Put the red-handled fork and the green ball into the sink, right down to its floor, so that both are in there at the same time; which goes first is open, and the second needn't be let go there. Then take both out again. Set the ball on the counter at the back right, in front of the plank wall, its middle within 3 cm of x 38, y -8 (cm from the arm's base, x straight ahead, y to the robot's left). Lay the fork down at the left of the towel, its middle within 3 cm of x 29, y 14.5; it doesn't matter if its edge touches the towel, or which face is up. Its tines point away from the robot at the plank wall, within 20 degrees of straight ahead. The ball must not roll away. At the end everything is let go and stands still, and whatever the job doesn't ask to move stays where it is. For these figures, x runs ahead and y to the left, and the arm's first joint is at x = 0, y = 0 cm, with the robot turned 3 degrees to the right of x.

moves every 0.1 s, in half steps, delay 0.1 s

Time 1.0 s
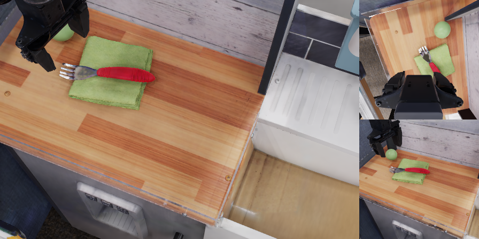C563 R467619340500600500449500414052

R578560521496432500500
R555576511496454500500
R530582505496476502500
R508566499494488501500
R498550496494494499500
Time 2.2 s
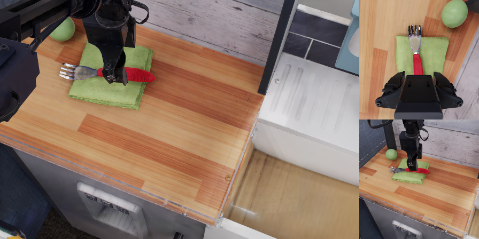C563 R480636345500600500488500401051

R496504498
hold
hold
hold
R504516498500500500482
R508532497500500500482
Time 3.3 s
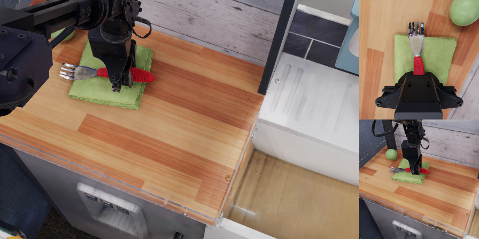C563 R481643345500600500490500401022

R502500498500502500491
R502500498500500500491
R502500500500502500491
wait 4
R502482498
R502464498
R530452483500506500490
R557442469502510498490
R585450450502520498490
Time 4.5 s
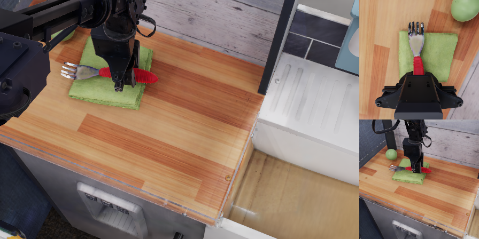C563 R484638342500600498487498401021

R602460437502528498490
R609472430500534500490
R611478428502538500490
R611482428502538498490
R609486428500540500490
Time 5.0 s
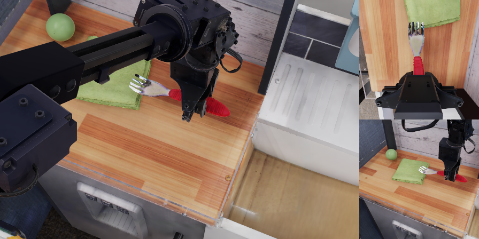C563 R509632326499600498461498408021

R611488428500540500490
R609494428500538500490
R607506427498538502490
R609514428498534500490
R594544434498528500490
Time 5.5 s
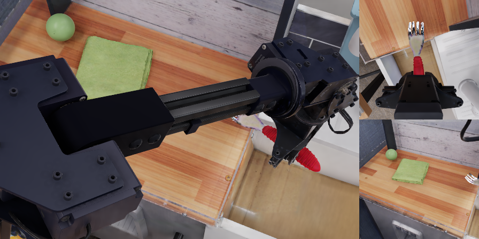C563 R537630309500600500433500426021

R582574439500524504490
R560600455500514504490
R547612470
R524610484
R512598495
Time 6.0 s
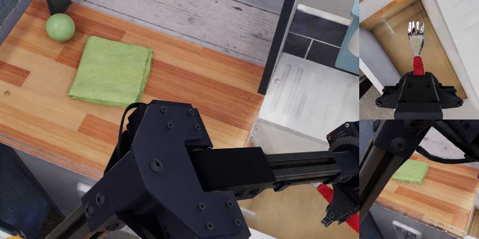C563 R554651297499600499423498436021

R506580499
R506564501
R504542500
R504528502
R504512504
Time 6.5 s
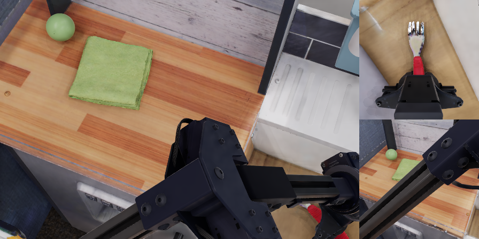C563 R555669296497600498423497436021

R504500504
R506498503
R504500502
R504498504
R506498503
R504498502
hold
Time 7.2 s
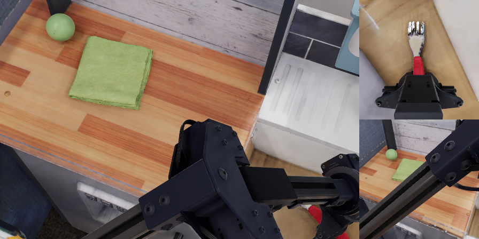C563 R555669296498600499423498436021

hold
hold
R498500502500500500514
R500500500500500500513
R500480502500500500509
R500460502
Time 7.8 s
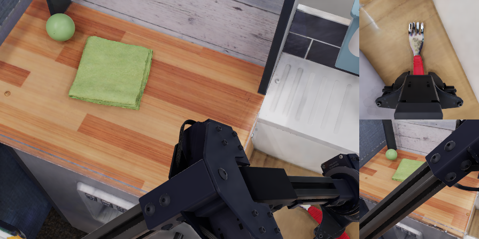C563 R556669296499600499423498436032

R494426503500500500518
R489386509500500498518
R468374525500502498510
R451378536
R425396553502500500500
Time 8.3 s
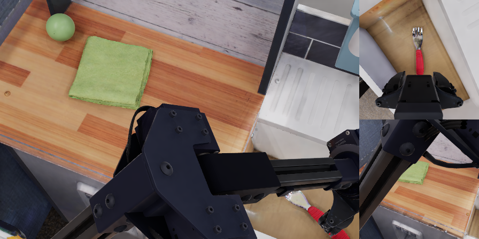C563 R553649297499600499422499437050

R410410566506500501500
R397428571510506503500
R393440575514508503500
R387454576516508505500
R387462576518508506500
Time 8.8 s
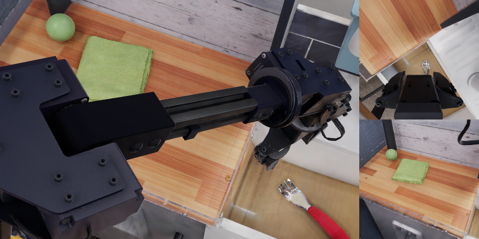C563 R530632313496600507418501442050

R389470574520510506500
R387474576521512508500
R383480576521510510500
R383484576521510508500
R380488577519510510500
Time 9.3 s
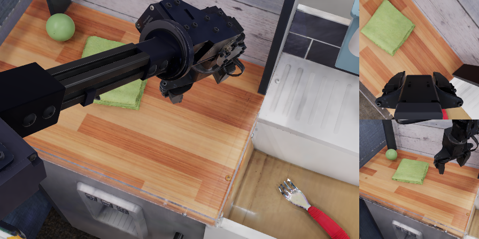C563 R503626332491596526411504454050

R379492575519508512500
R379496573517508510500
R377498571515506509500
R381500571513504509500
R383504570511502509500
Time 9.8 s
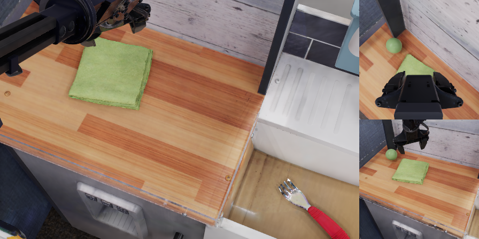C563 R476625351487589543406503466050

R406516560507500507500
R427524548
R459530530
R480532518
R493520507
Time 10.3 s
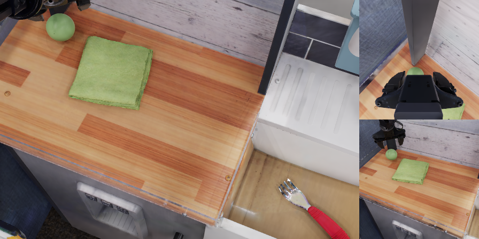C563 R459630363484587547406500467050

R494506503
R496498502
R496498502
R496500500
R496500500
R496500500
hold
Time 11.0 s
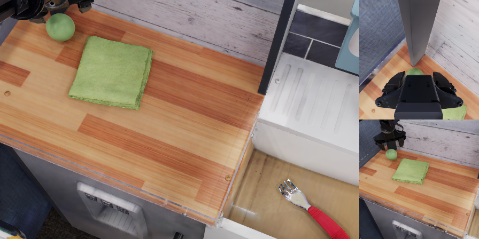C563 R459631363484587546406500467050

hold
hold
R494518497
R488534497
R489548493
R491554489
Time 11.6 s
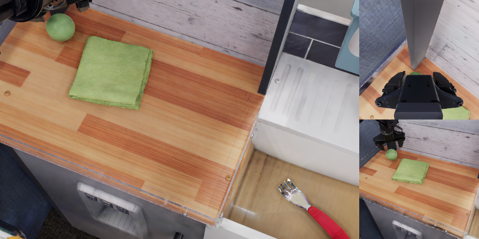C563 R458634365484586549405501468050

R497546490
R499532492
R499516494498500500475
R499508494498500500475
R498504496500498500486
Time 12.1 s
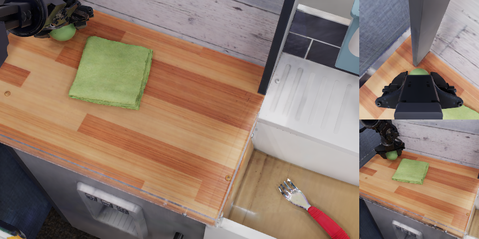C563 R457641364484586549405501468040

R500504496498498500487
R498504496498500500487
R498504496
R500504496
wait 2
R503484488
R508468481
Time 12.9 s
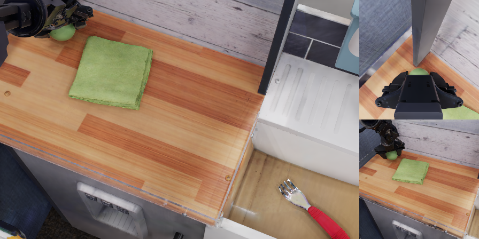C563 R457641363484586549405501467040

R528444458496504502490
R546426440496508504490
R565424422496514504490
R583436409493520505490
R589454408489524505490
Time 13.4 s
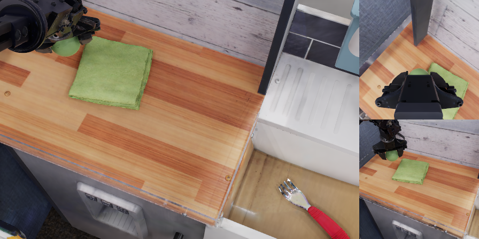C563 R464631348483589542405496470040

R593464408488524503490
R599472407488526503490
R603476411486526503490
R608482416484530503490
R614488420484532501490
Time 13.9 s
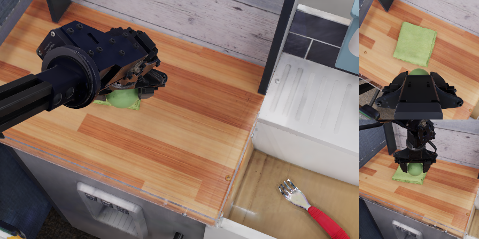C563 R486626324486594530401489491040

R619492427484532499490
R623492433484530499490
R621496433484530501490
R619496433484530501490
R604510443486526501490
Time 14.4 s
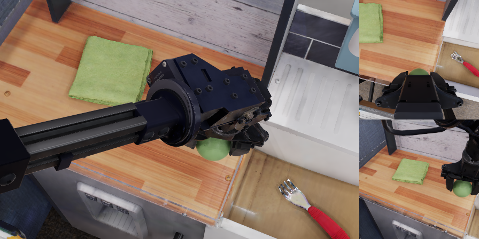C563 R514624307493598518402490517040

R595522452488524499490
R572566464486524501490
R559598471486524499490
R536622481488520501490
R523622488490518499490
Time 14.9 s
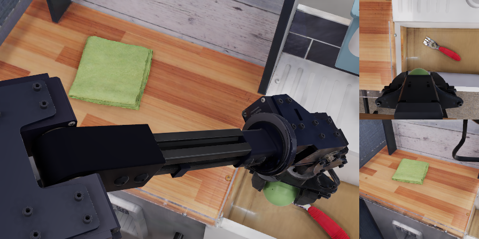C563 R532639298496600506407494536040

R515614491492516499490
R507604495494510501490
R506582497496506500490
R504566498
R506544501
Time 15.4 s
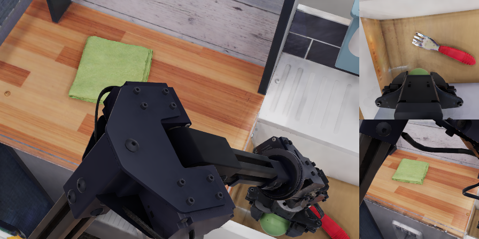C563 R534665295497600501411497545040

R506528501
R508512501
R510504499
R508502499
R508504499
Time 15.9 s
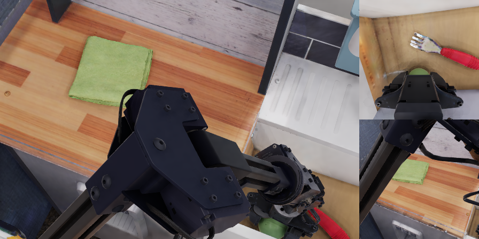C563 R535669295497600500411497545040

R508504501
R506504501
R504502498
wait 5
R502484502
R502466500
R500428500
R500394500500498500490
R503368506502492496490
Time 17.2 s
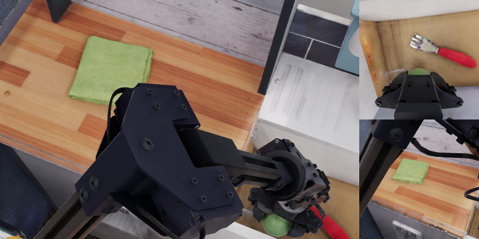C563 R536662296497600501411497545040

R495368506502490496490
R489382509500490496490
R485396511500488498490
R476424520500488498490
R463448533502488498490
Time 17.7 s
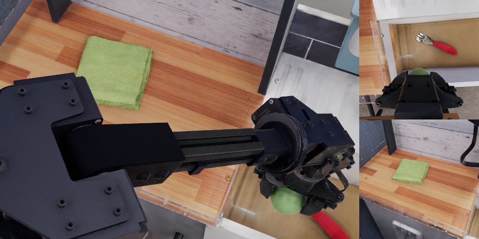C563 R533636297497600501409497541040

R445472555500488500490
R433482572500486500490
R430490584500482500490
R438490589500484500490
R449494600500484500490
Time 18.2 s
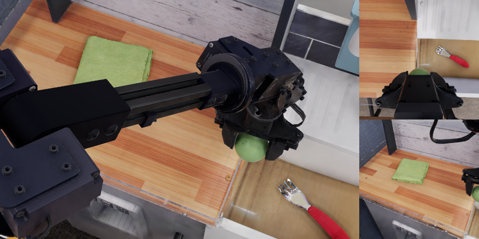C563 R522633313498600501405498532040

R452502612498484502490
R460514603498486502490
R466522591498488502490
R474530560498492502490
R483538535498494502490
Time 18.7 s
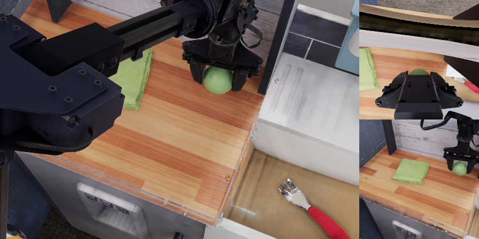C563 R513636337498600502403498524040

R491530513
R495520506
R496506502
hold
hold
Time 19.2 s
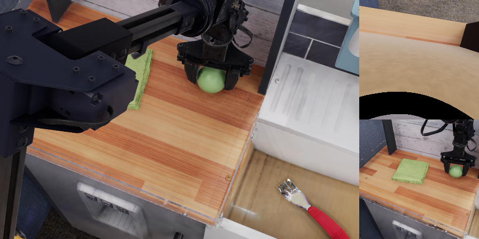C563 R512642340498600501403497522040

hold
R498498500500500500514
R498498500500500500512
R500498502500500500509
hold
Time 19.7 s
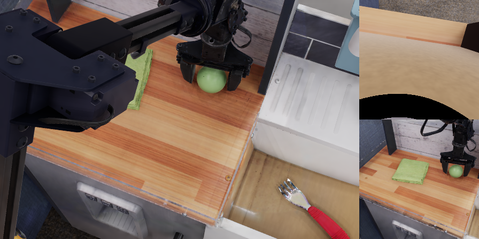C563 R512642340497600501403497522050

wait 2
R498480498
R498462500
R503458490
R509450487
R525460450
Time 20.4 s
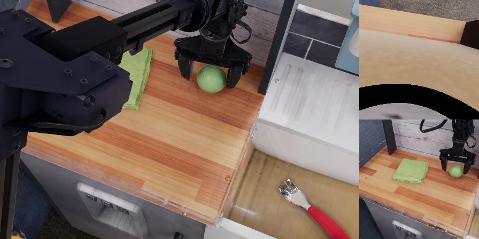C563 R511638340497600500403497522050

R538474417
R554482391
R567486380
R577490383502498498500
R584490393502490498500
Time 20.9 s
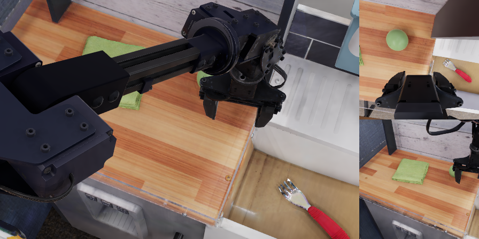C563 R523633317497600500401497517050

R597494406502466498500
R608496416502444500500
R608514436500436500500
R597536449498436502500
R561566465498440504500
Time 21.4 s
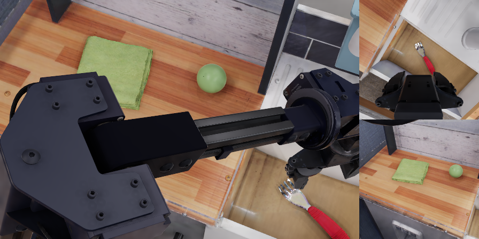C563 R545633301501600500404501471050

R530588479500444504500
R501594488500456504500
R483592488500466502500
R479560488500482502500
R475538488
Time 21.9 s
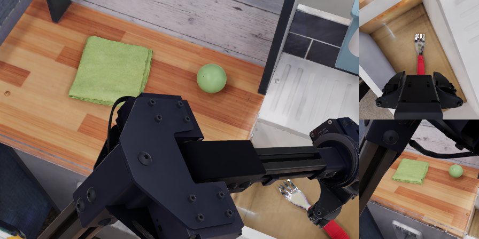C563 R550652298501600499425500434050

R491514493
R498502498
hold
hold
R502500496
hold
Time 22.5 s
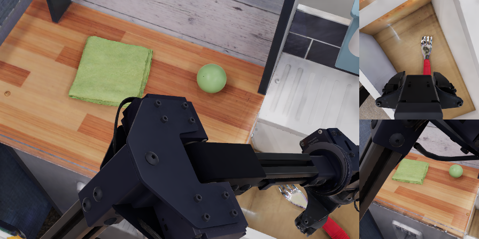C563 R548656298500600498425499433050

hold
hold
R514512497502500500490
R527520494502500500490
R533538491500502500495
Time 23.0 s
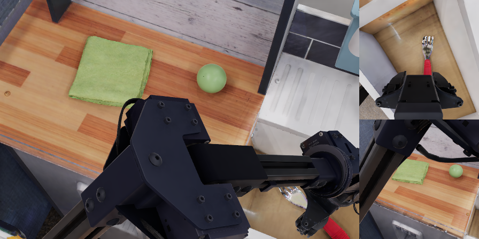C563 R548657297499600498426498433044

R537548493
R527550494
R516544497
R510530499
R506518499
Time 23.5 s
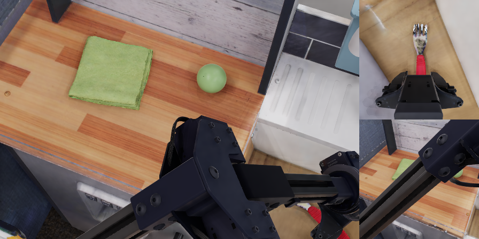C563 R555668296498600498425498433041

R506508499500500500469
R504502500500500500469
R502500500500500500482
R500500500500500500491
R502498500500500500491
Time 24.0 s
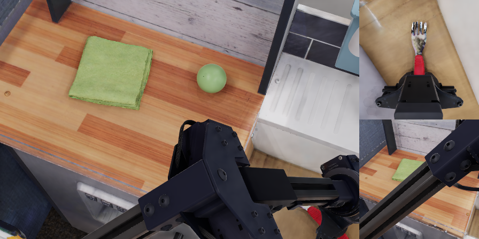C563 R555669296499600498426498433021

R502498500500500500491
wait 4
R500482498
R500464498
R496428502500504500490
R496388504500510498490
R483368510500516496490
R470370517500522496490
R445382527500524498490
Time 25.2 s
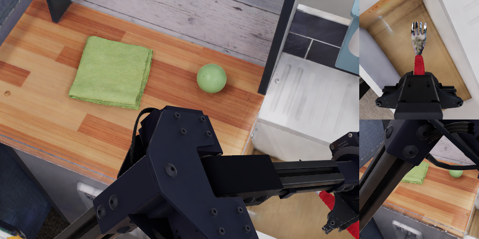C563 R554649295499600499420498441021

R425392533500526498490
R401420547500526498490
R389436554502526496490
R381462553502528498490
R378478555500530496490
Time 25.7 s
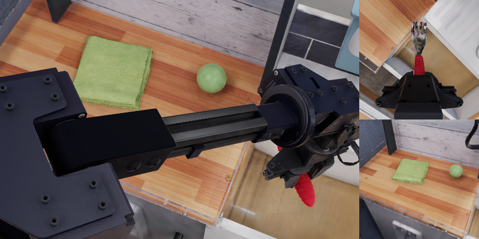C563 R533630303497600499406497466021

R378488557500528496490
R374492557502528498490
R372496555502530498490
R377496553502528496490
R375500553502526496490
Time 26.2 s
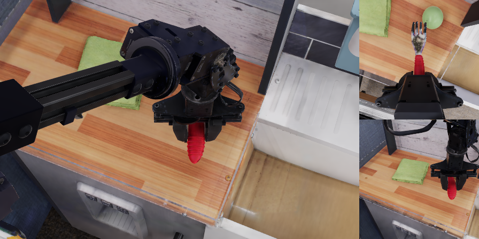C563 R503629315496600499400496500021

R373502553502526498490
R373506551502522498490
R373508549500518498490
R373516547500518498490
R375522547502514498490
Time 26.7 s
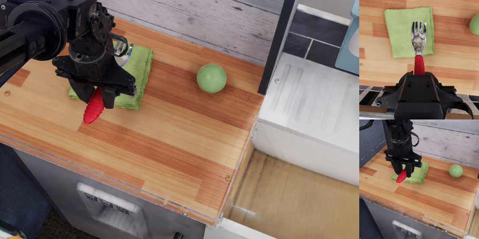C563 R473630327497600500404497529021

R390532540500510500490
R402536535500506500490
R436544522500504498490
R457550512
R480540504
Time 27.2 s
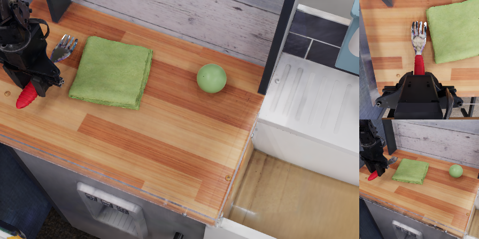C563 R452639335497600500408497539021

R490530501
R494514499
R496504500
R496504498
R496504498
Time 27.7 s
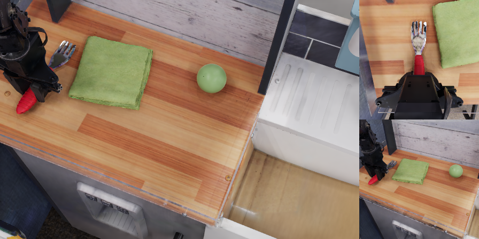C563 R450643336497600501408497539021

R496504498
R496504498
R496502498
R496502498
hold
hold
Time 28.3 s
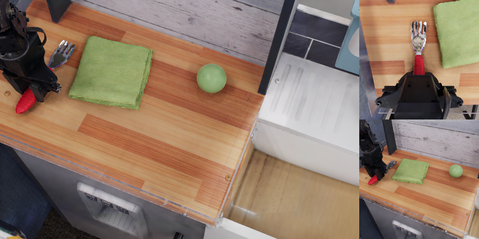C563 R450643336497600501408497539021

hold
hold
R500500500500500502514
R500500500500500500513
R500500500500500500509
hold
